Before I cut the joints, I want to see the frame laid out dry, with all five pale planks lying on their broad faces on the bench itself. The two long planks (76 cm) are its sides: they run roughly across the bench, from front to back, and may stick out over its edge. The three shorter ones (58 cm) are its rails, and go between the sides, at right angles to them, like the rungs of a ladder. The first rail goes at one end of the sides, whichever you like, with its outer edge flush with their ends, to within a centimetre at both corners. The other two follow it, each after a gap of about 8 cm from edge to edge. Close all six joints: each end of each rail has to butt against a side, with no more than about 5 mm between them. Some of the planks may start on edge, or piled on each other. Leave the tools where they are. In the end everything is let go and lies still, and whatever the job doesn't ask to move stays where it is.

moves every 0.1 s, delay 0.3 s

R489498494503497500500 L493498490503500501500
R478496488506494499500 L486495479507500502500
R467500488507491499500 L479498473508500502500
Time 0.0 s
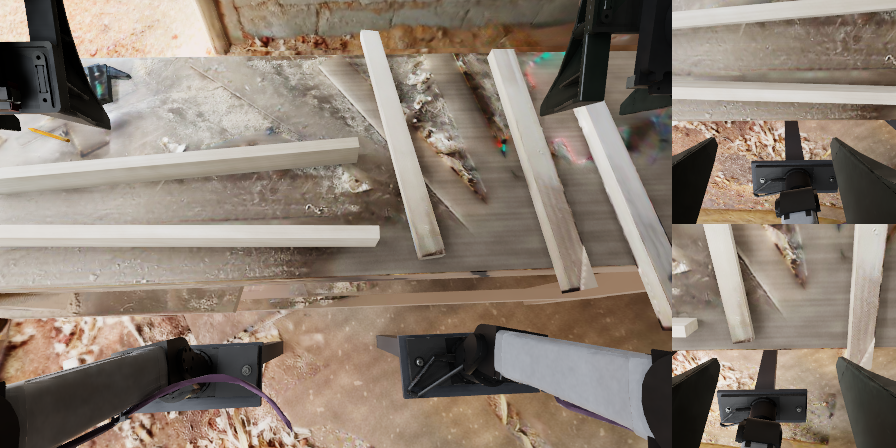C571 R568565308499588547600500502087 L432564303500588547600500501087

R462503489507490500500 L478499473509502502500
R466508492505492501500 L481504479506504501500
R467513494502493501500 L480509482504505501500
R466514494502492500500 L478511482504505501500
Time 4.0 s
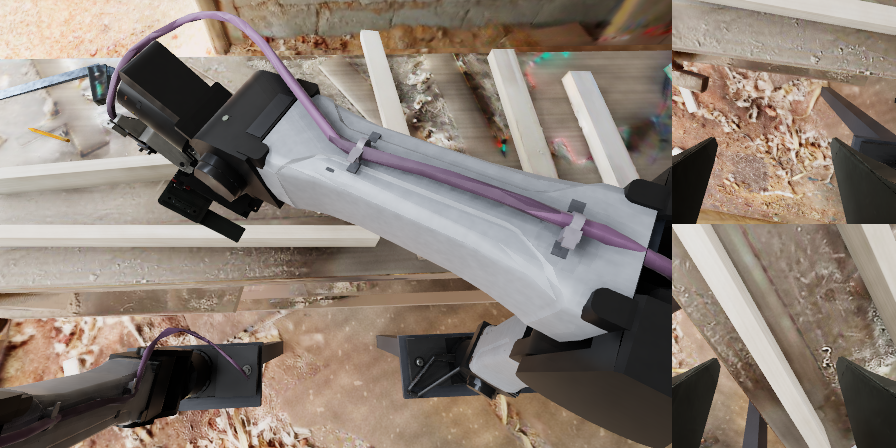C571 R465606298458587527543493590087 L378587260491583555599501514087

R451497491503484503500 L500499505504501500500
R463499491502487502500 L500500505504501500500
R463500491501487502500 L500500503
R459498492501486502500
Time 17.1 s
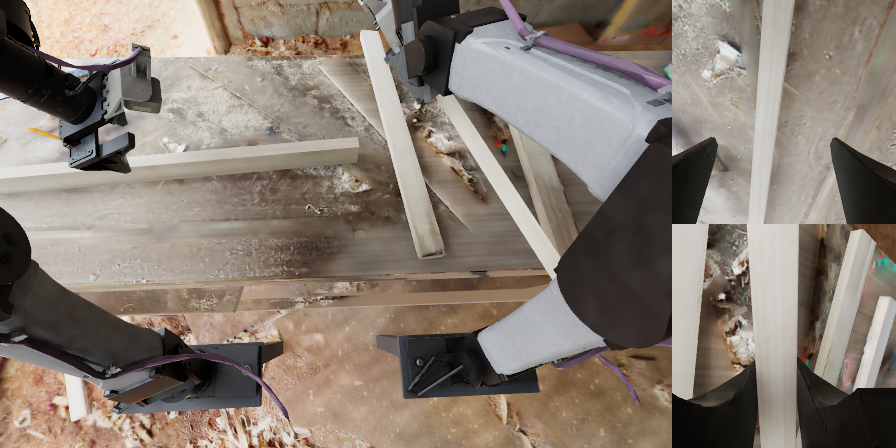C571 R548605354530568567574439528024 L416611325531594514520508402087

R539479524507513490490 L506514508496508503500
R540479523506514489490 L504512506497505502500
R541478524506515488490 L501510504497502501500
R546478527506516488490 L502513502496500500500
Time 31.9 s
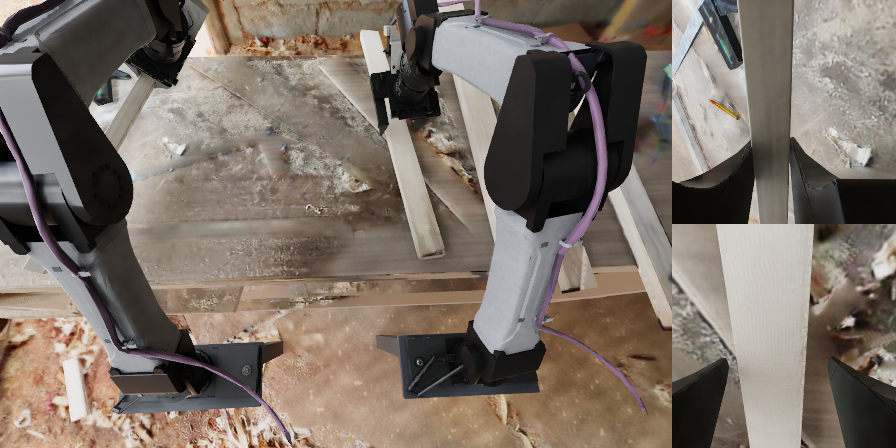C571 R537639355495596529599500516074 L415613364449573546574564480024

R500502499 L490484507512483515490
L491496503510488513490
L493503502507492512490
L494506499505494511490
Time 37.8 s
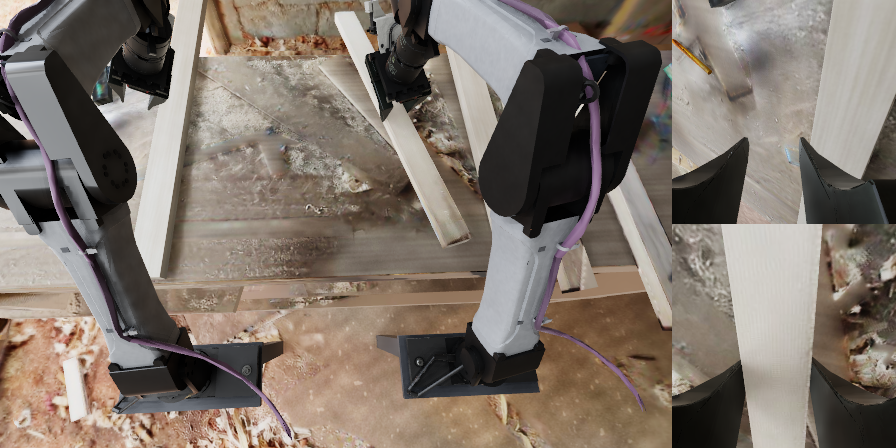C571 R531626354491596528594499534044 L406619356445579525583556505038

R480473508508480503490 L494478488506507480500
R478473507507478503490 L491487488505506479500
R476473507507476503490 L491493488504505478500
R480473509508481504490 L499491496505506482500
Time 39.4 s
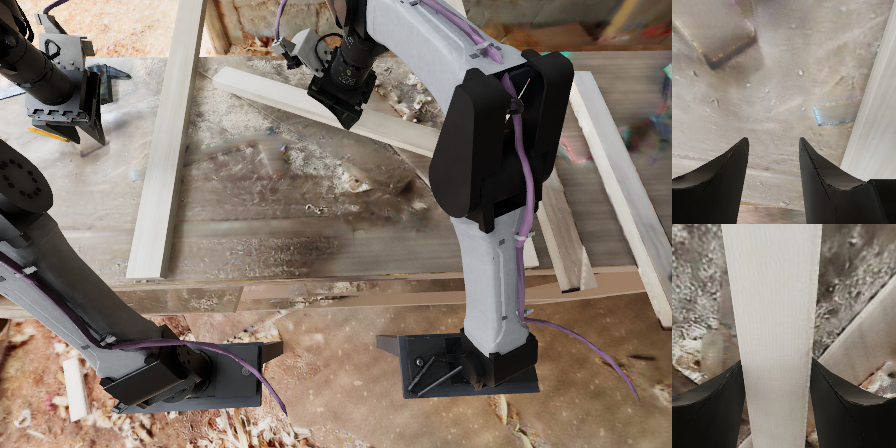C571 R507625351474596511533498594044 L389622337485597519599514503038

R478491502505478505490 L510504503502502494500
R483503501503482505490 L510504503502502494500
R488500502503488505490 L510504503502502494500
R491502503502492505490 L510504503503502494500
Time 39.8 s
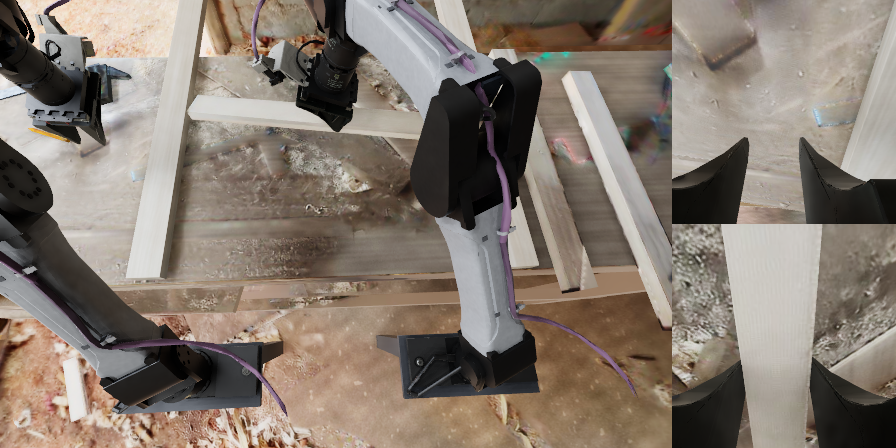C571 R501626349473596505508497600044 L389622337485597519599514503038

R493503503501495505490 L510503503503502494500
R493505503501496505490 L509503502502501495500
R494504501500497505490 L507502503502501496500
R494498501501498505490 L507502502502501496500
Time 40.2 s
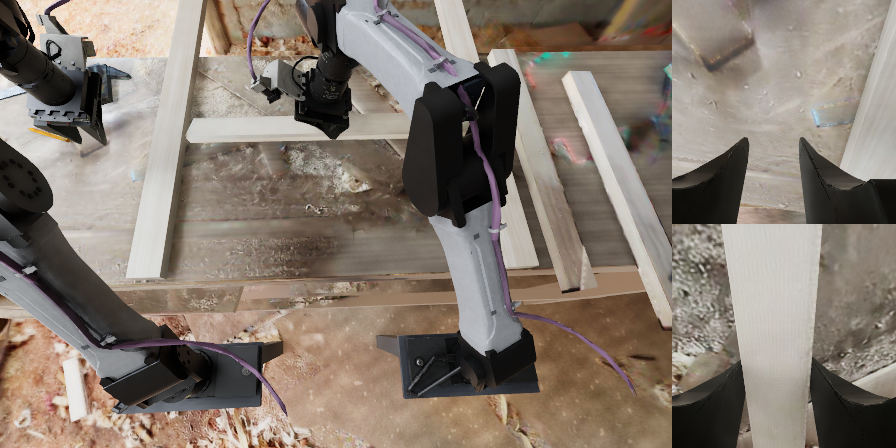C571 R499633349473596501498498600044 L389623337486597519599513503038

R495493502501499505490 L507502502502501496500
R497491503501499504490 L507502502502501496500
R500492503 L507502502502501496500
R501494503501500502490 L507502502502501496500
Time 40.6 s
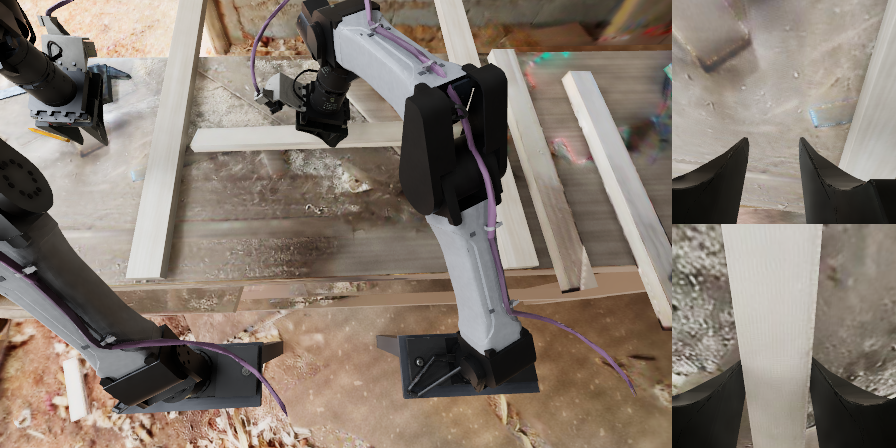C571 R499639349472596499497500600044 L389623337487597519599513503038

R502495503500501502490 L506501502502501497500
R503497502500501501490 L504499502
R503497502 L502498501
R502497502 L501497501
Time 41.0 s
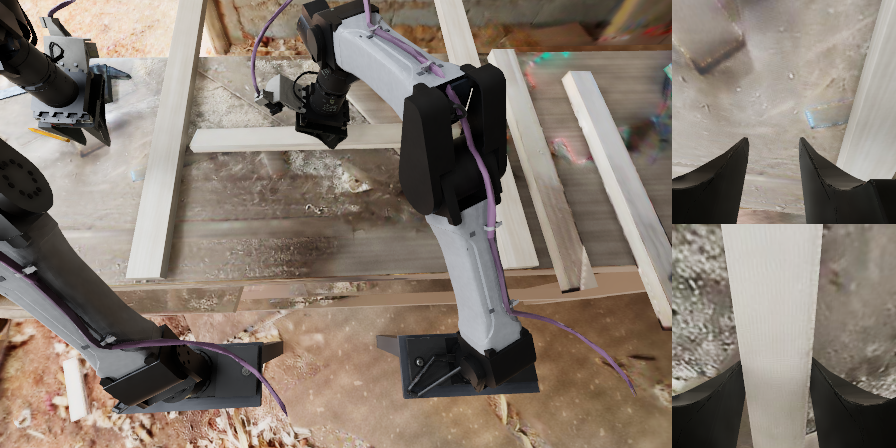C571 R499640348472596498497501600044 L390624337489597520599511502038

R502497502 L501497501
R502496502 L500497501
R502497502 L500497501
R502496502 L500497501
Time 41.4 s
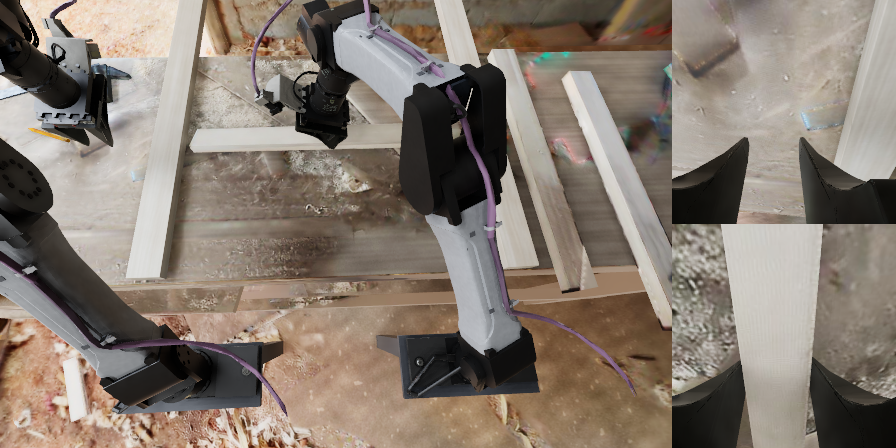C571 R499640348472596498497501600044 L391624337490597520600509502038

R502496502 L500497501
R502497502 L500497501
R502497502 L500497501
R502496502 L500497501
R503496502 L500497500
R502496502 L500497500
R502496502 L500497500
R502496502500501501540 L500497500
R502496502500501501540 L500497500
R502497502500501501537 L500497500
R502496502500501501506 L500497500
R502496502 L500497500
R502496502 L500497500
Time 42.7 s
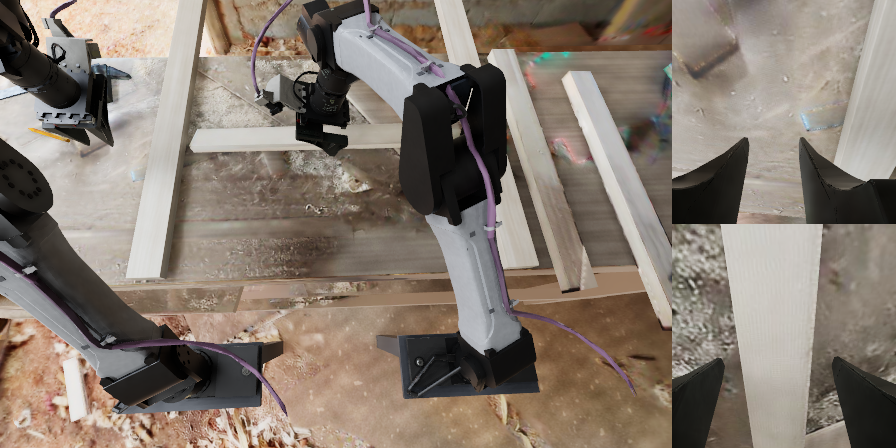C571 R499640348472596498497501600082 L391624338491597520600509502038

R502496502 L500497500
R502496502 L500496501
R499483504502500503500 L500496501
R498470507504500504500 L500496501
R496453510507500505500 L500496501
R494440514510500507500 L500496501
R501441510509502506500 L500496501
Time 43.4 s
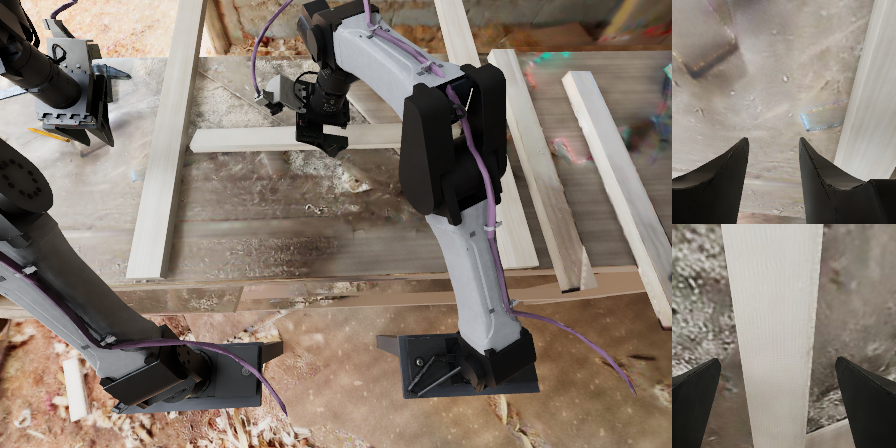C571 R499639348472596498497501600086 L391624338491597520600509502038

R509443506507504505500 L500496501
R524454502504510504500 L500496501
R535463501504515504500 L500496501
R532472500503514503500 L500496501
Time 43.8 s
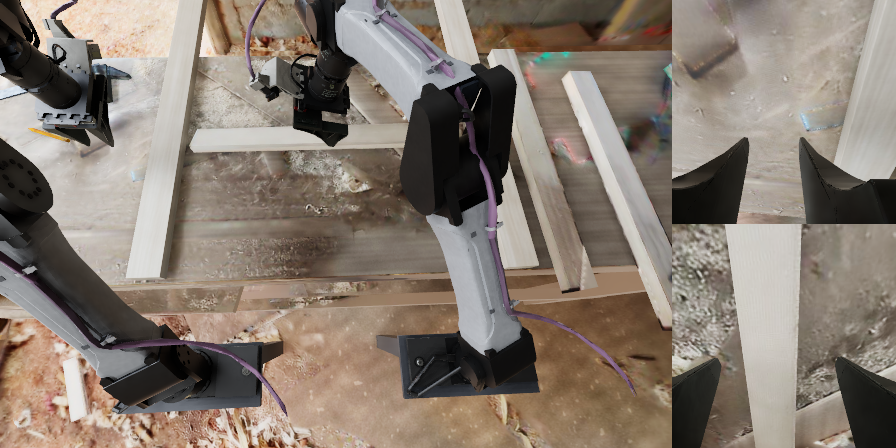C571 R499631349471596501497498600086 L391624338491597520600509502038

R534478498502515502500 L500496501
R536482497503516502500 L500496501
R537482496503516502500 L500497501
R542478498504517501500 L500497501
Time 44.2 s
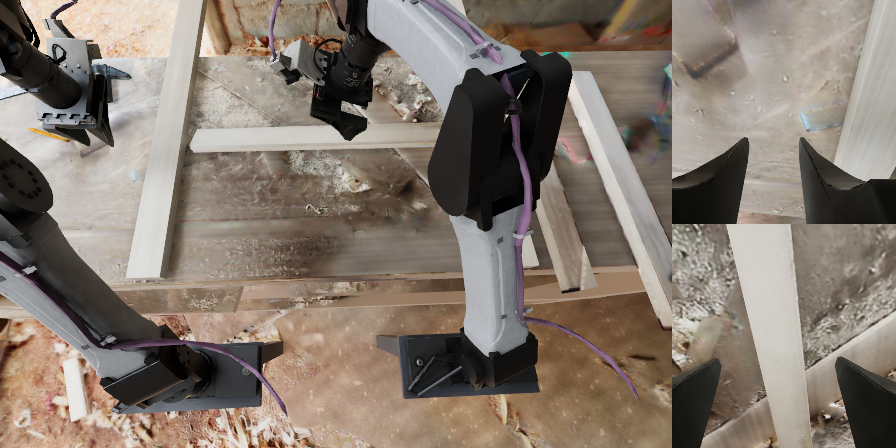C571 R509625349471595504510499599086 L391624338491597520600509502038

R543477499504518501500 L500497501
R539479498504517501500 L500497501
R541480498504517501500 L500497501
R542481498505518501500 L500497501
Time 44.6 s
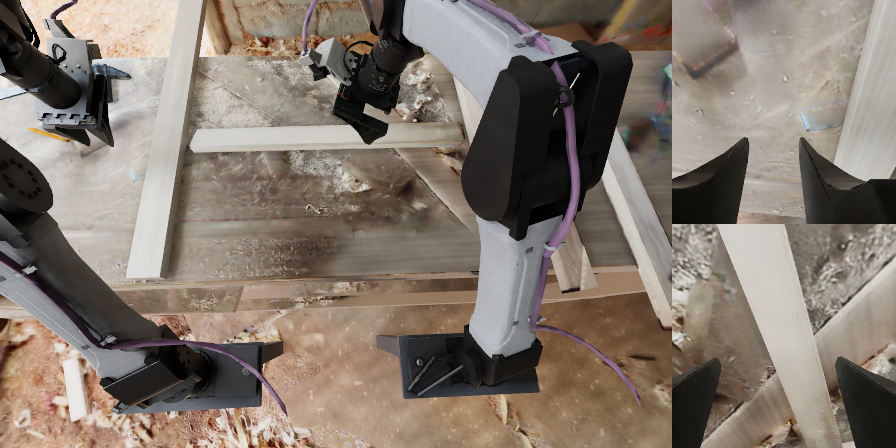C571 R521625347472596508527500596086 L391624338491597520600509502038

R540480498505517501500 L500498501
R541480498505517501500
R542480498505517501500
R539482498504516500500
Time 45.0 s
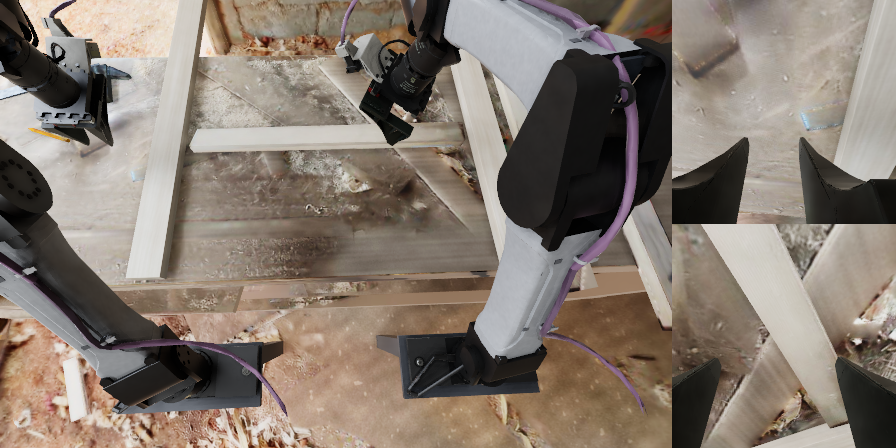C571 R534625346474596513544500590086 L391624338491597521600509502038

R541482497504517500500
R542482497505518500500
R540482497505517500500
R541479499506517500500
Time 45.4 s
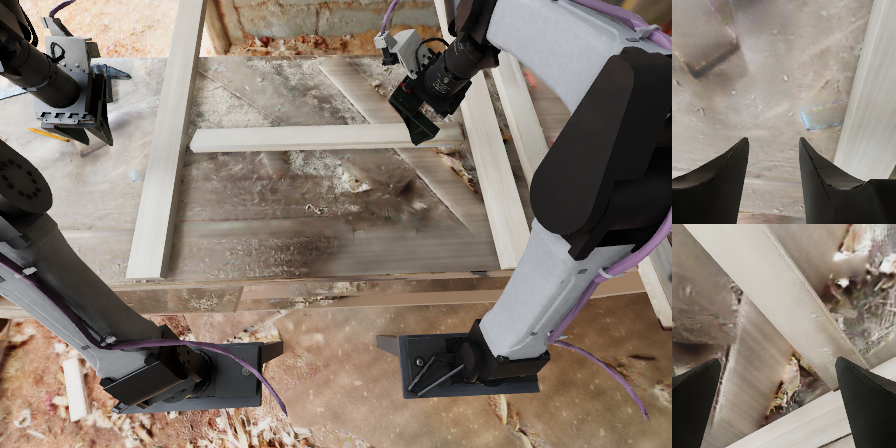C571 R547624345477596518560500580086 L391624338490597521600509502038

R541478500506517500500
R539478500506516500500
R541483501505516499500
R542488502504517499500
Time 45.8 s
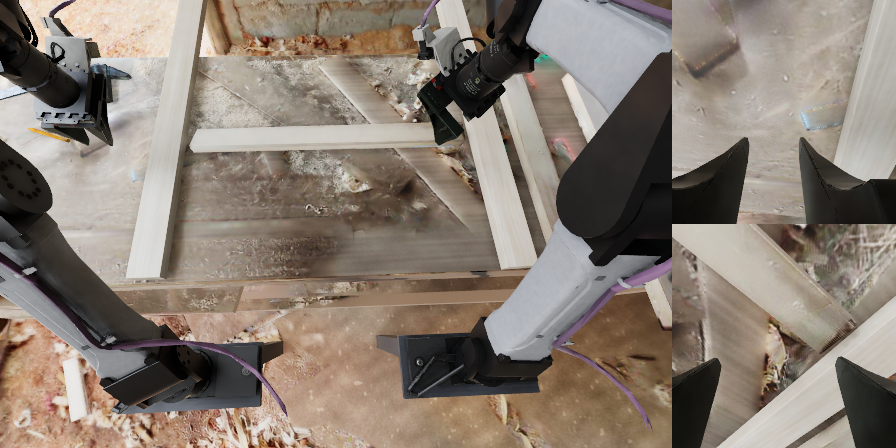C571 R560623344481596522573499568086 L391624338490597521600509502038

R540490503503516499500
R542491502503517499500
R544492502503517499500
R542494502502516500500
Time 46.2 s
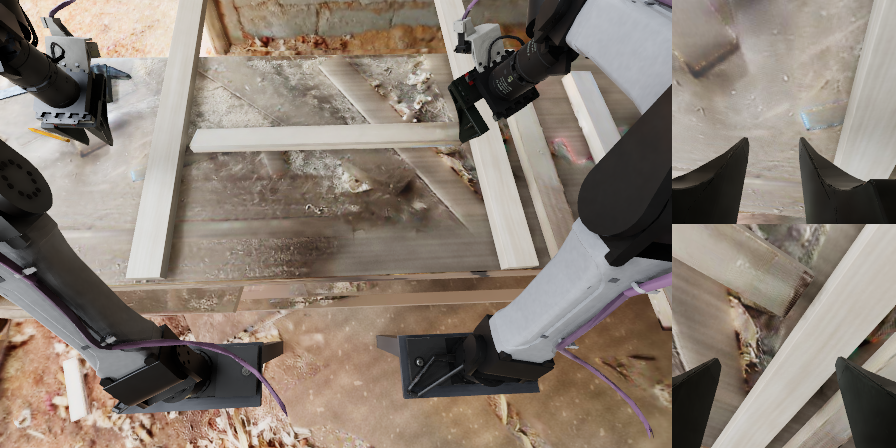C571 R573622343485595526584499554086 L391624338490597521600509502038

R544494502502517499500
R544494501502517499500
R541493500502516499500
R542493499502517499500
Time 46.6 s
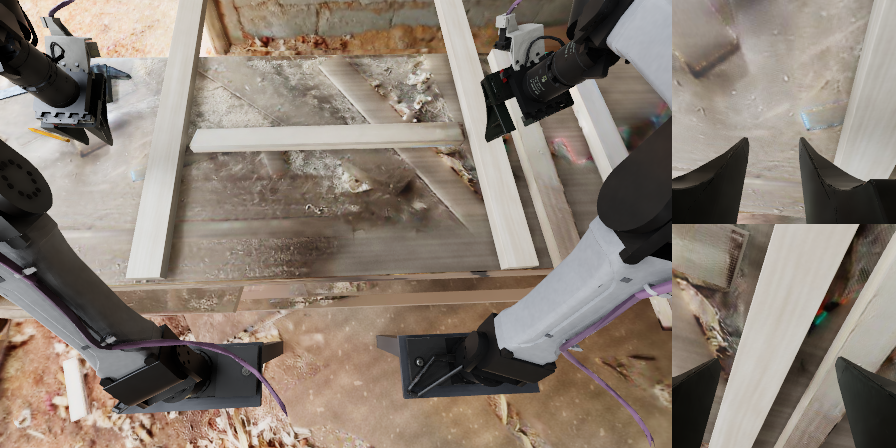C571 R586622342490595528593499538086 L391624338490597521600509502038

R540494498501516500500
R537495498501515500500
R525496499501510500500
R518500498500508500500
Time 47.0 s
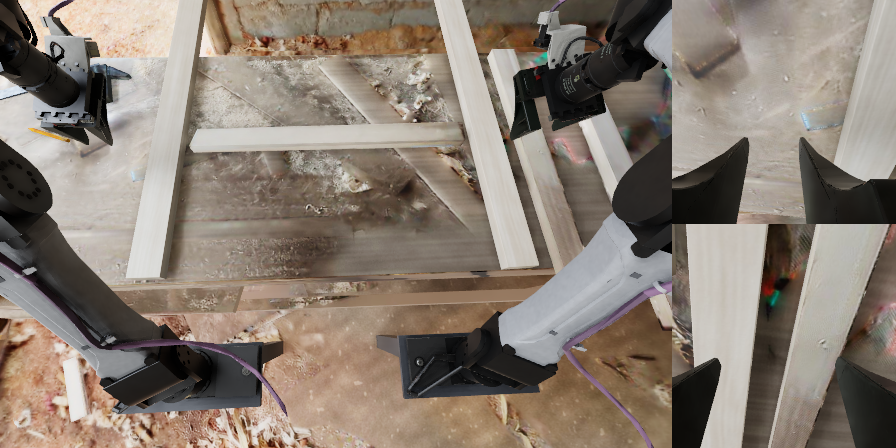C571 R599621341495595531598498521086 L391623338490597521600509502038

R514504498499506500500
R514506497499506500500
R514506497499506500500
R513503498500505499500
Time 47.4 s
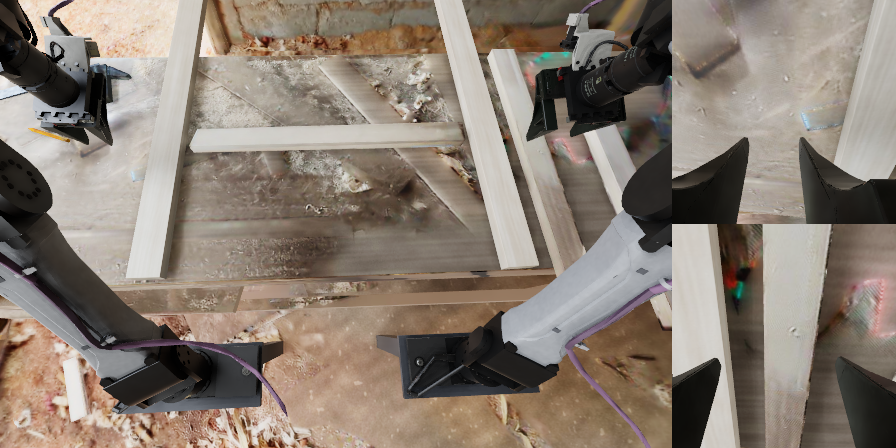C571 R607622339498595530599499510086 L391623338490597521600509502038

R508503500
R505504502501501499500
R502507501501499500500
R499510500
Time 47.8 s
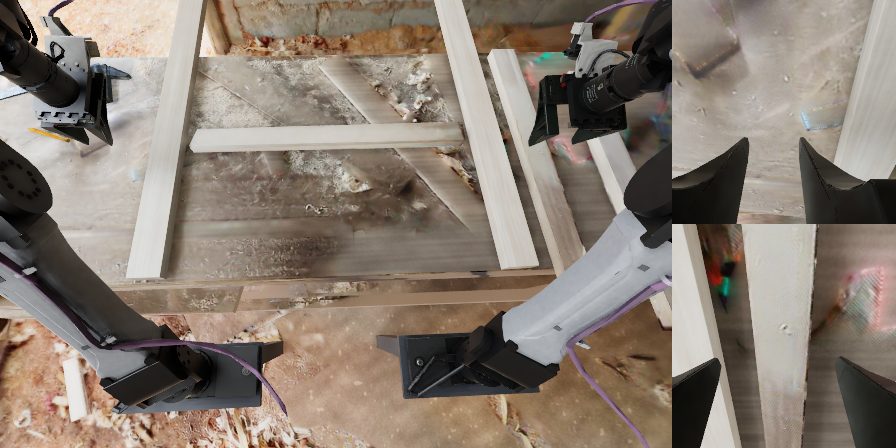C571 R609625338498596528600500505086 L391623338490597521600509502038

R498510499
R498507498
R499505499
R499504499
